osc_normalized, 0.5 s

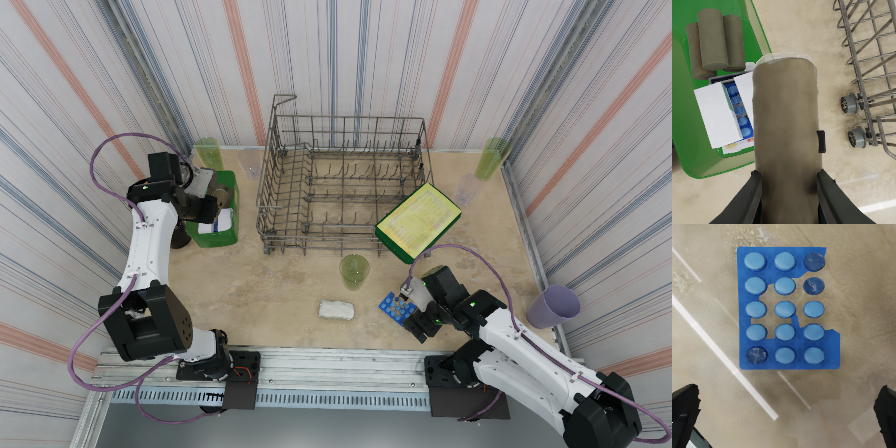R 133 -191 54, 25 30 -92, 76 -65 0, 90. L 339 343 212, 49 -12 -86, -18 -98 3, 26. Camera -165 10 952, 54 1 -84, 2 -100 0

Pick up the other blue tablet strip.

[0.000, 0.000, 0.000, 0.000, 0.000, 0.000, -1.00, 0.340, 0.068, -0.169, -0.052, 0.058, 0.126, 0.53]
